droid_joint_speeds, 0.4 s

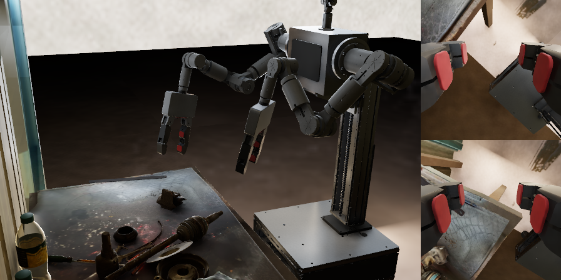R joints 153 -100 79 54 8 -102 -99, 682 -315 71, 24 12 -96, -86 -43 -27, 106. L joints -117 -113 156 -103 -13 122 -31, 436 37 108, 15 -18 -97, -76 -65 0, 106. Torso joints 579. Base. Camera 1142 1638 856, -30 -89 -34, -95 32 0

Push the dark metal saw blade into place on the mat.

[0.00, 0.00, 0.00, 0.00, 0.00, 0.00, 0.00, 0.00, 0.00, 0.00, 0.00, 0.00, 0.00, 0.00, 0.00, 0.00, 0.000, 0.050, 0.010, 0.000]
